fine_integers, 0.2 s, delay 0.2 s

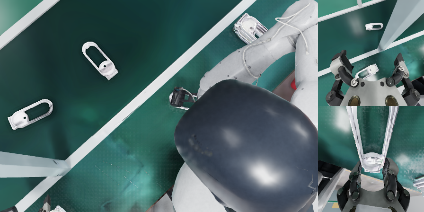R 222 -183 40, 0 0 -100, 55 -83 0, 62. L 355 452 260, 76 -30 -57, -35 -94 2, 121. Camera 153 111 1370, 13 -13 -98, -68 -73 0
22182,-18343,3972,30067,9037,-65,6216,35457,45221,26046,25982,-4550,13482,12060

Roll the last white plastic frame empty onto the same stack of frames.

22644,-17683,5016,29719,9972,163,4441,35458,45221,26047,25982,-4550,13482,12060
